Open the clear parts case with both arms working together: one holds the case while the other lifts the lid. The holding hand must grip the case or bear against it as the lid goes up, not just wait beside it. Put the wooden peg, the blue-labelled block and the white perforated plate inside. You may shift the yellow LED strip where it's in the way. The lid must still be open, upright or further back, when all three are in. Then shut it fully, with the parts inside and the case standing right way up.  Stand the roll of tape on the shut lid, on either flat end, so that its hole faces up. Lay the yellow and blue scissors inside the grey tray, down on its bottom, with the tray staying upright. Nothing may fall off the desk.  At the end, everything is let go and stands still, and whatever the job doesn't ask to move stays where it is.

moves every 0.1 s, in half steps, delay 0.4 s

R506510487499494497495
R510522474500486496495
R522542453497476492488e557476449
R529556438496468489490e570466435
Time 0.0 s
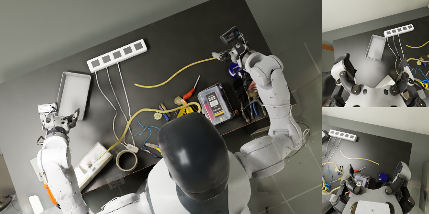C579 R562881393448559562578504562121e624892299 L406880325490561579599499513121e430887214

R543572427496464485483
R543576421496460485488
R544578419493460486482e549460432
R542578418493462486487e554450441
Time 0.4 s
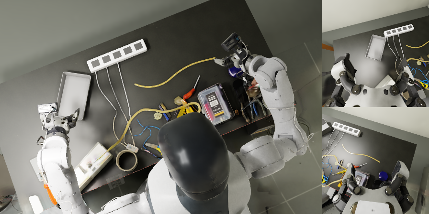C579 R564887385441562552566500575109e630890292 L406880325490561579599499513121e430887214

R546580415492460483481
R544578415494458484487
R542576418493460486482
R541576417493460486488e590338496
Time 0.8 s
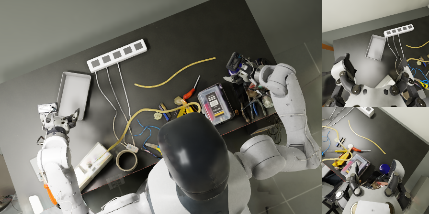C579 R572901369434568532540496591088e639884280 L406880325490561579599499513121e430887214

R545578413493458481482e593292528
R545586399492448479488e567306551
R537586396491448482486e535358552
R532578402490454484492e517410545
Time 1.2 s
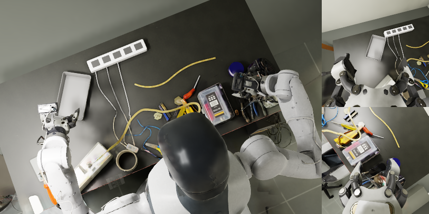C579 R579914354434574513515495599066e647870274 L406880325490561579599499513121e430887214

R523550436490472489493
R512522470495488496500
R509512485499492497500
R508514484499494497500
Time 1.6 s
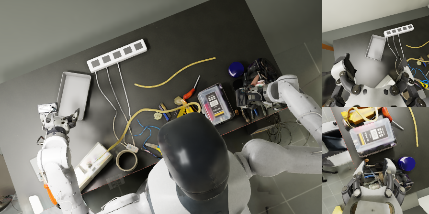C579 R586928339441581494485497599049e657847278 L406880325490561579599499513121e430887214

R505510489
R500504496
hold
hold
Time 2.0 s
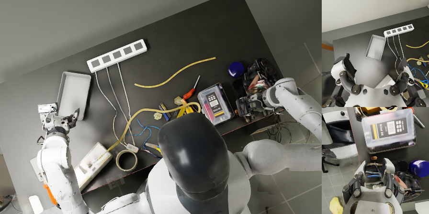C579 R588931335444582488478499598046e657842281 L406880325490561579599499513121e430887214

R501504498504500486500
R500508500511500472500
R496506500513498468494
R495506497513498468494e499516502
R495506497513498467494e497522507
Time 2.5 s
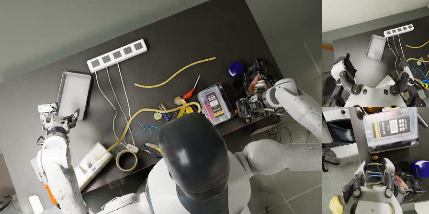C579 R589932334448585489479499598046e657842281 L406880325490561579599499513121e430887214

R488502503516500470500
R490506502514498469500
R493510497513496468500
R494524495510496474500e488508558
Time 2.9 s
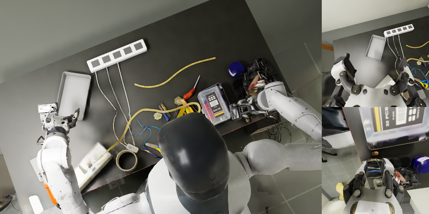C579 R590935335471596498478496598040e657842284 L406880325490561579599499513121e430887214

R493534492508496477500e483506565
R492538498504498486500
R488540497
R494532499
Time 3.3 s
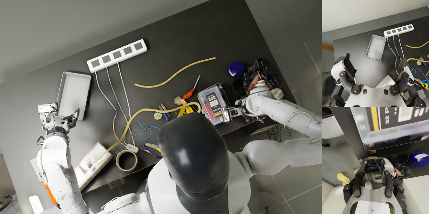C579 R589937335492599508477491597039e655843292 L406880325490561579599499513121e430887214

R498524495
R498516499500498500492
R499512502500500500492
R498506504500500500486
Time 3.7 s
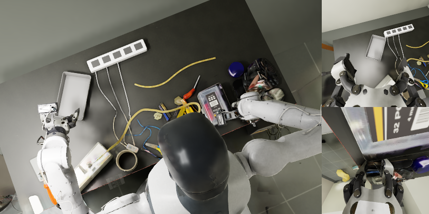C579 R587944335498599510476490597039e652842302 L406880325490561579599499513121e430887214

R497504505500500500491
R498504504498500499472
R500502500498500499476
R500502500500500500477
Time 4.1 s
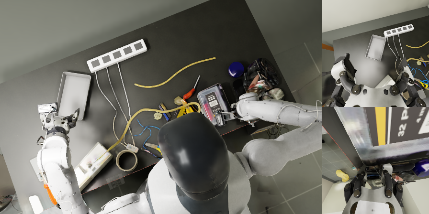C579 R587947336498599510476489596028e651842306 L406880325490561579599499513121e430887214

R500502500499500502478
R500502500499500502478
R500490500
R499480502
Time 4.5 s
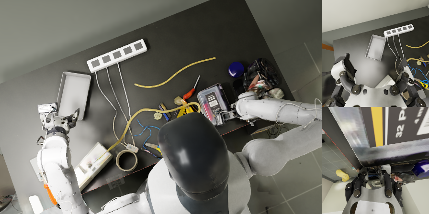C579 R587947336498599510476490597023e651841307 L406880325490561579599499513121e430887214

R498460504
R497444505
R497428507e519530436
R497418507e515532439
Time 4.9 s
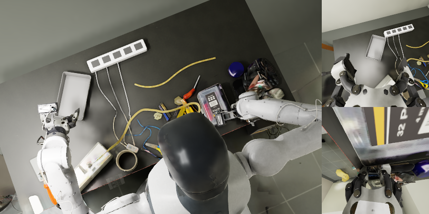C579 R587945336498600509475491597023e652842304 L406880325490561579599499513121e430887214

R491446509505502504490
R494478508
hold
hold
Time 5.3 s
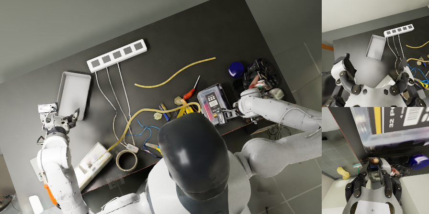C579 R588933335499600508475492597023e654845297 L406880325490561579599499513121e430887214

R500498504
R500498504
hold
hold
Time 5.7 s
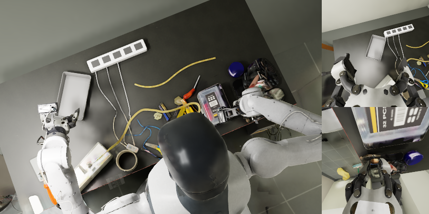C579 R587930336498600510476490596023e655847293 L406880325490561579599499513121e431887214

hold
R483500508499502502490 L515508496498508504500
R464502516497504501490 L528516491496518505500
R435502527497506503490 L550526483491530509489e481466451
R417502536496506505490 L561534478490536513489e472454441
R405502542496506505490 L573546470486544516484
R402502545496506505490 L580548471484546515490
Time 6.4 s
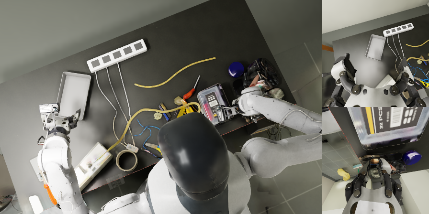C579 R583930338497600509479490597023e652843301 L409881325494562578600501507121e430885212

R397504545496506505490 L579544473487544514485
R397504545496508505490 L579544473487546514490e474458475
R396506544496508505490 L579544473487546514486e467452480
R394506543495508506490 L578546470486546516491
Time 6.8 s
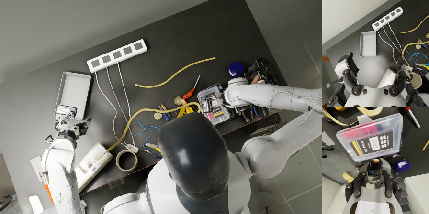C579 R565930346492599506487493599023e639833323 L423888320510568573597510477103e426879204

R393506541495508506490 L579544473487544514486
R395506541495510506490e397494542 L576540474489544515490
R401516538495510506490e398498534 L575538475489544515486e468468522
R412526537496508505490 L575540475487544514491e465468532
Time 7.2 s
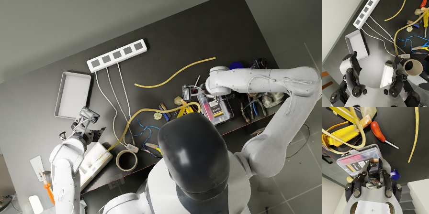C579 R545930355488599503495496600023e619828339 L439897314525576561583516446086e422872202

R444548520 L572540474488546516487
R468560507 L572538474489544515491
R490564498e452512509 L575536477490542513487
R495560496e454504505 L576534478490544513491e486502564
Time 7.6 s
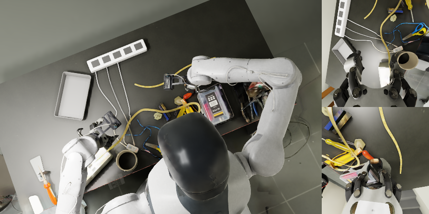C579 R526932364483599501502500600023e603829346 L454905309534583545560517422070e418869206

R503542499 L576532478490544511487e486500568
R501526498 L566534478490542513491
R503516495 L569536479490540513487
R502508496e478482501 L571536480490542511492
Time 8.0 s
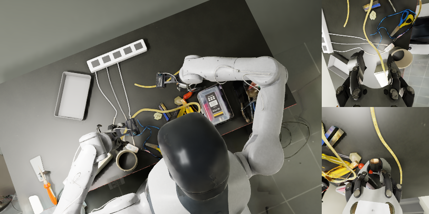C579 R521943365482598500503500600023e593832348 L469913304536589527532515406055e415870216

R501504498500500500514e474476499 L572536478490542511489e508506583
R502502501501500498512 L567538480490538511492e508498587
R503480499501500498510 L554548483492534512493
R501458498 L547556484493528510500
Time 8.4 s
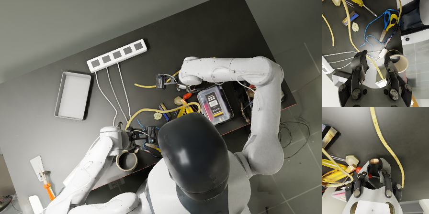C579 R521946365482598500503501600023e590832348 L481921299532594510502509400040e416873230

R497436501 L537552486495520506500
R497428503e511446490 L529542489496516505500e512498536
R497442503e508454493 L519532491497510503500e500486533
R502460505 L511526496498508504500
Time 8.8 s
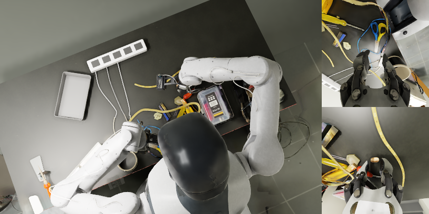C579 R521943364484599500502500600034e588828348 L493930295526597497478503402032e419875243

R504484500 L505514498
R502496501 L504504500e500496509
hold
hold
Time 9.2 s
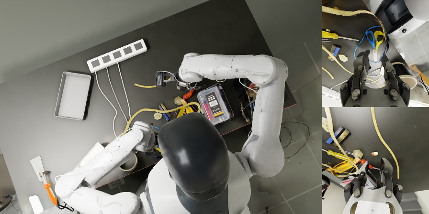C579 R521932365483599500502500600034e591821347 L497937294523597493470500405032e422876249

hold
hold
hold
hold
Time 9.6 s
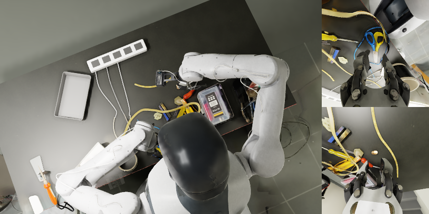C579 R521931365483599501502500600034e591820346 L498937294523597493469500405032e422876250

hold
L503520499500498504500
L506540501501498507500
L511546496
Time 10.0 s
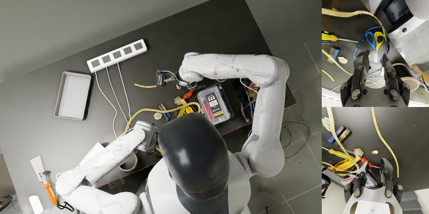C579 R521931365483599500503500600034e591820346 L497937294523597493469500405032e422876250

L508542497e500494513
L503528497e490478522
L494516499
L496510500
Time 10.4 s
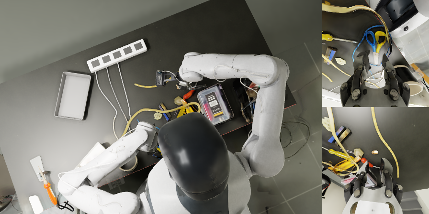C579 R521931365483599500503500600034e591820346 L498943294520598494471500404032e423877251

L498510499e493482519
L501506498e493482519
L495506497
L495506497499500502469
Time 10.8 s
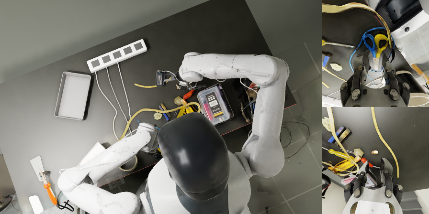C579 R521931365483599500503500600034e591820346 L498948294520598494470500404032e423876253

L495506497499500502469
L495504496499500502478
L495504496499500502478
L495504496499500502478
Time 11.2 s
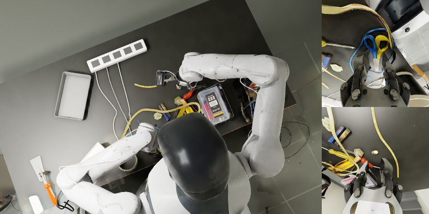C579 R521931365483599500503500600034e591820346 L499948294521598494470501405024e422874254

L491504496
L486502498
L483498499496500494490e480470506
L484494501493500486490e472460503
L484486506493500477490
L491480505490500469490
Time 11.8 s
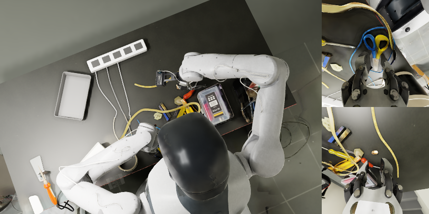C579 R521931365483599500503500600034e591820346 L498948294521598494470500405023e421873254

L504480500489498466490e478476485
L520480496488496468490e484470501
L521464492497498492490
L520450494505500513490
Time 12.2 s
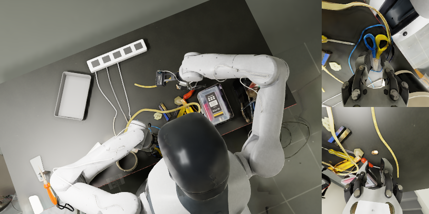C579 R521931365483599500503500600034e591820346 L497945294537592488469500405023e417867253

L520460494504504511490
L510484498e500480520
Le498486510
hold
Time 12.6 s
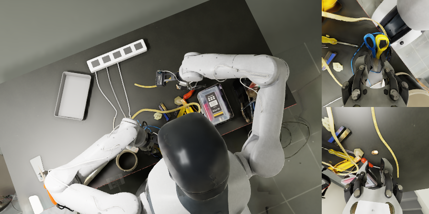C579 R521931365483599500503500600034e591820346 L501939293545588486472499404023e414863253

hold
hold
hold
hold
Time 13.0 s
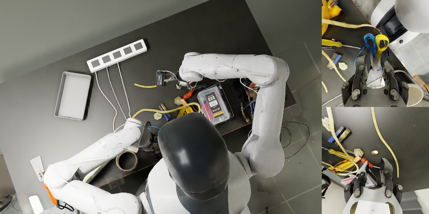C579 R521931365483599500503500600034e592819346 L501937293543589486471499404023e414859256

R523498493506492507500 L488474508
R546498486509484513500 L473450516
R579500477514478517490 L438444538501488503490
R594498473518472524490 L415450551500476504490e467432476
R602498466519472526487 L395472559500464509490e470436469
R601498468519472526492 L390490561499458511490
R597498466519474526489 L390500557496456509490
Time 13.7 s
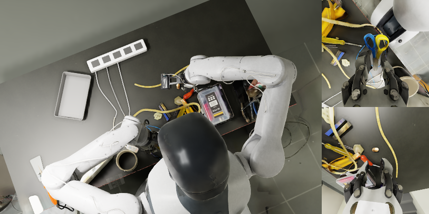C579 R528931363475597505491492599031e603819343 L497929295544589486473498404023e411854255

R595496467519476526493 L390500557496454509490
R586496463519480524492 L389500559498454510490
R575494462524486524495e556474418 L392500558498454510490
R565492455533490520500e505424465 L392500558496454509490
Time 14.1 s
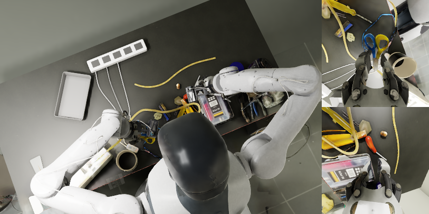C579 R548931357456589511470474592016e629820330 L477926307541591496500496400022e407845249

R579496444539492511500e485414484 L390500557496454509490
R571502432534500503494 L390500557498454510490
R554506432531508499494 L390500557498456510490
R530508437528516497500 L392498556496456509490
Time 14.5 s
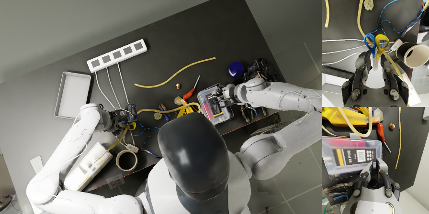C579 R562930351441578521466453581006e644821315 L456926319535593506532494405022e405842246

R520512434522520495500 L395498559496454509490
R507508437521522497500 L395498559498454508490
R505508441521522499500 L395498559498456508490
R503508442520522500500 L397502556496458509490
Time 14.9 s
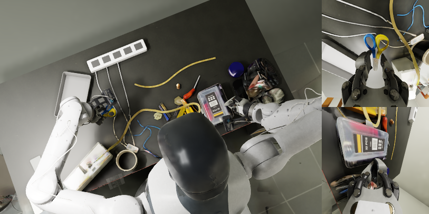C579 R574930341443569544469432567000e644816313 L434926330526596513561495421022e406841248

R503508446519522498500 L402506554497458507490
R500512452516520499500 L426530541499468506490e525530545
R500514458515518500500 L447552528500478504490e528540539
R502516461513518500500 L477568511497490501490
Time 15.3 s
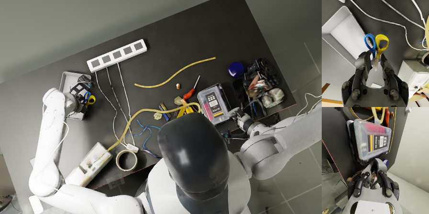C579 R576930331452560564475421556000e648829311 L413926341515597517583498444022e408842255

R501516465513516500500 L489566504
R498522477509510500500 L496562500
R494528489502506501500 L496560498
R495526497502504501500 L497544497
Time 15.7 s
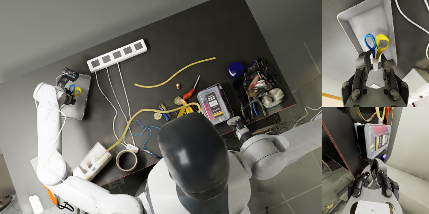C579 R577932324462551577480414548000e652845303 L401934348508598519591500458022e413847263

R493524501 L500528496
R494520504502502501500 L499512497
R494516504 L500504500
R496512505 L500502500500500500514
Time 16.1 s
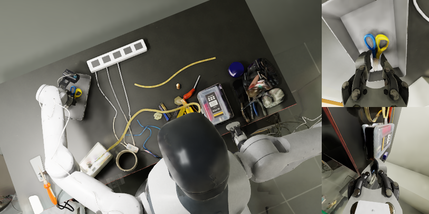C579 R577937321466549581482413545000e652855296 L401945348508598518591500458022e417852268

R495510506 L498502499500500500514
R495508506e499512484 L498478499500500500512
R496508505e499512482 L499454497
R500510500 L497432503
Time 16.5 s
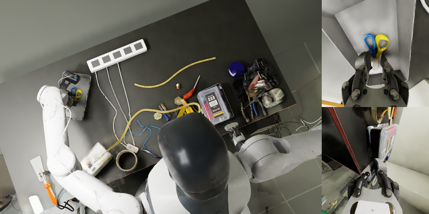C579 R576940321467548581482412545000e652858293 L401947348508598518591500458023e418852268

R498508499 L497424503
R497504501 L498438504
R497502501 L498456504
L497480501
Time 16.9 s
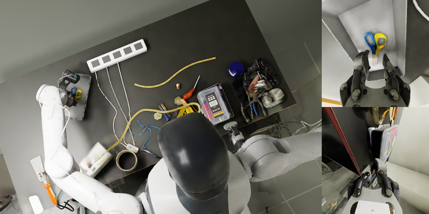C579 R575942322467548581482412544000e652860292 L401940347508598517591500458035e416850266

L497492501e500506496
Le500510496
hold
hold
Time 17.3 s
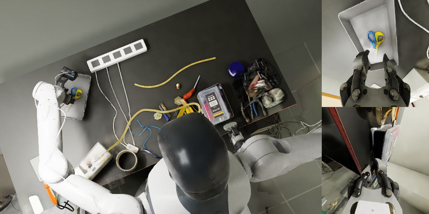C579 R575943322467548581482412545000e652860291 L401931348508598518591500458035e413846264

hold
hold
hold
hold
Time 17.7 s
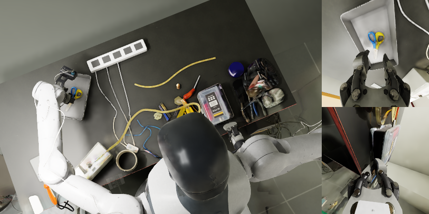C579 R575943322467548581482412545000e651861291 L401931348508598518591500458035e413847263

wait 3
R500502504503502499500 L523496498504514500500
R498502510 L546492497509530500500
R495500511 L567490494513542500500
R495500511 L577490492514546502500
R495500511502502501500 L582490490514550502500
R496500514 L584488490515550500500
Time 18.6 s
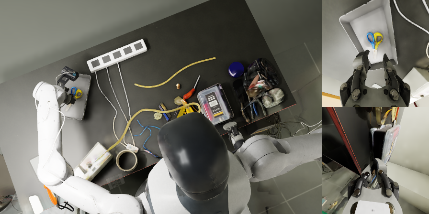C579 R575943323468547582482412544000e651861291 L405929348510597521586502449035e411846261

R498502510 L580488489515550500505
R499502506 L580490489515550500505
R498502504 L581488491515548500505
R498502504 L583488492513548500500
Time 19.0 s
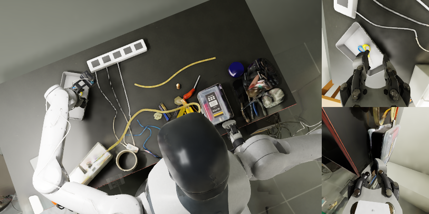C579 R574943325468547583483411543000e651862290 L421927347517595527563510423035e409845255

R498500504 L585488493515550500500
R498502504 L586488491515550500500
L593488490515550500500
R499502502 L594490493518548499500e501484516
